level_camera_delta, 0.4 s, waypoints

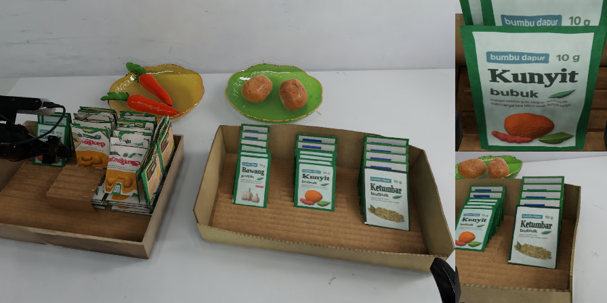R 301 390 174, -7 27 96, 100 8 6, 100. L -401 484 484, 11 79 61, 99 -1 -16, 88. Camera 530, -2 72 70, 100 2 0

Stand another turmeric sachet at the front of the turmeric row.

R500500500500500500500 L500509505501500501501
